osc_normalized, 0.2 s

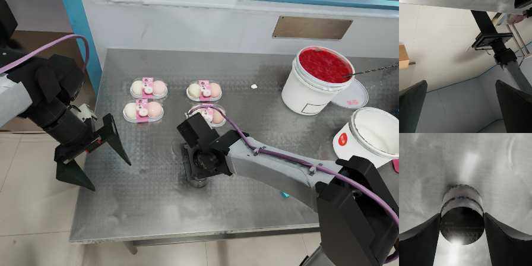R 315 -101 54, 43 6 -90, 18 -98 2, 54. L 244 116 221, -21 -50 -84, 44 -81 38, 87. Camera 15 -6 698, 56 -14 -82, -8 -99 11

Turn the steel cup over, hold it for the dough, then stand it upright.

[-0.037, -0.003, 0.097, 0.065, -0.066, -0.030, 0.08, 0.026, -0.107, -0.013, -0.076, 0.103, 0.043, -1.00]
